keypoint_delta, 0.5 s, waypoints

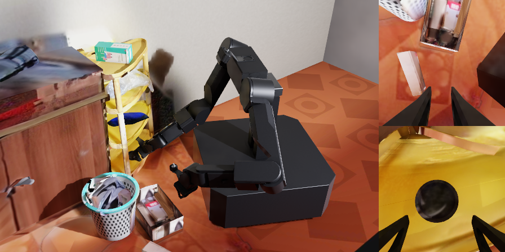R -290 1436 1821, -58 71 39, 53 -3 84, 86. L -27 1218 1266, -23 94 24, 72 0 70, 27. Base. Camera 1538, 0 56 83, 100 0 0

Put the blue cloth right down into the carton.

R523481453500504494504505501 L500500500503500503497500497 B500500500
